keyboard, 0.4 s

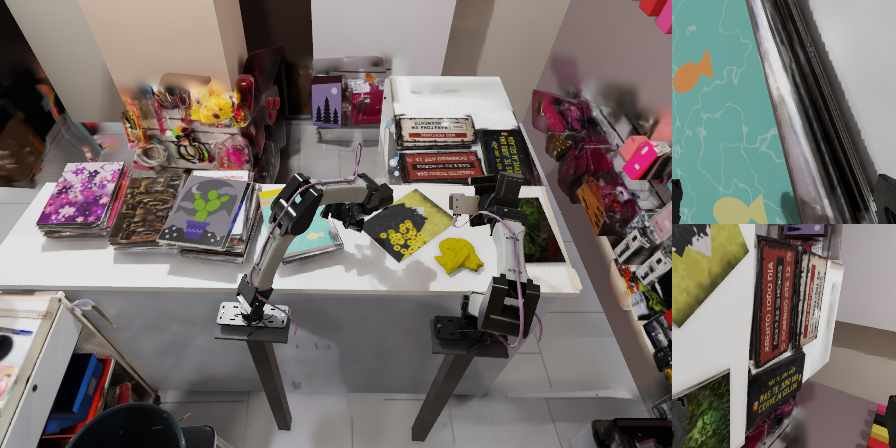R 394 917 872, -16 52 84, -9 -86 51, 90. L -2 1072 914, -47 78 41, 86 52 -2, 89. Camera 1178, 0 77 64, 100 0 0

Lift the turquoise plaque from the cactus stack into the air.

L> a1 r1 w1
